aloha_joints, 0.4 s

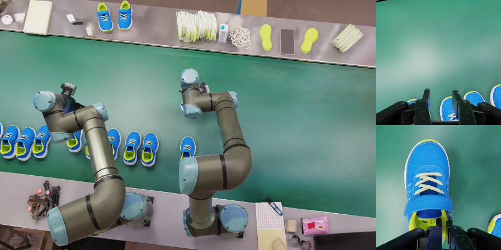R joints 102 -73 106 -122 -91 -99, 509 25 95, -2 -2 -100, -93 -36 3, 8. L joints 118 -95 115 -125 -103 -138, 399 509 229, 33 -9 -94, -26 -97 0, 35. Camera -132 -39 1714, 32 4 -95, 12 -99 0
[2.061, -1.667, 2.011, -2.182, -1.802, -2.412, 0.40, 1.773, -1.275, 1.842, -2.126, -1.587, -1.726, 0.09]

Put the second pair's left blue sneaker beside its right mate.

[2.061, -1.667, 2.011, -2.182, -1.802, -2.412, 0.41, 1.926, -1.419, 2.063, -2.196, -1.601, -2.120, 0.00]
